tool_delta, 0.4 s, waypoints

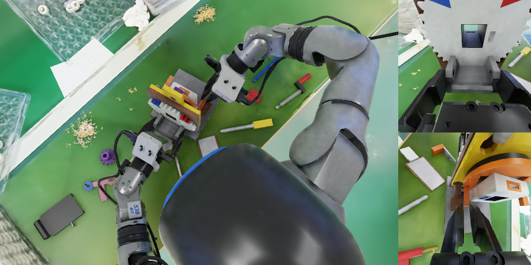R 17 674 212, -57 69 -45, -81 -36 47, 8. L -71 706 148, 48 27 83, 86 1 -50, 65. Camera 765, 0 98 19, 100 0 0

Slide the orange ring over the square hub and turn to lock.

R497500508485501485492 L500500500500500500459
